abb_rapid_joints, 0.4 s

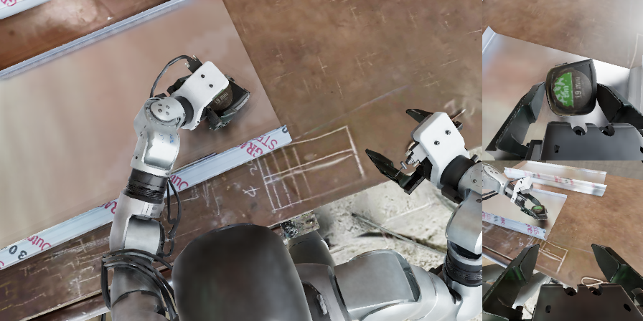R joints 9 -36 -67 -50 15 73 84, 176 -269 191, 74 35 -57, 41 -91 -4, 82. L joints -63 11 -29 27 3 47 -49, 354 -51 47, 24 -65 -72, -94 -35 1, 72. Camera 99 -7 956, 14 -5 -99, -32 -95 0
T_ROB_R: MoveAbsJ [9.0,-36.2,-67.0,-49.6,15.2,73.2,83.9], vmax, fine, tool0;
T_ROB_R: g_MoveTo 81.8;
T_ROB_L: MoveAbsJ [-62.9,11.0,-28.7,26.7,2.8,47.2,-49.4], vmax, fine, tool0;
T_ROB_L: g_MoveTo 72.4;

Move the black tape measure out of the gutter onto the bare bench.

T_ROB_L: MoveAbsJ [-59.2,14.6,-23.1,5.5,-0.9,56.2,-52.2], vmax, fine, tool0;
T_ROB_L: g_MoveTo 31.3;
